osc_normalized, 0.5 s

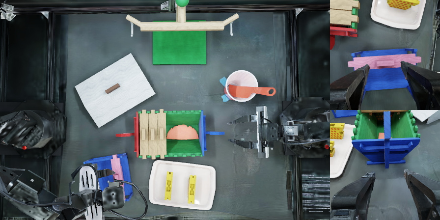R -12 -189 95, -1 90 -43, 100 1 0, 44. L -159 170 146, 6 -42 -90, -99 -14 0, 49. Camera 5 0 900, 7 2 -100, -1 -100 -2

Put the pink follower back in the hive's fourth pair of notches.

[0.000, 0.000, 0.000, 0.000, 0.000, 0.000, -0.40, -0.016, -0.005, -0.205, 0.005, 0.009, 0.009, -0.57]
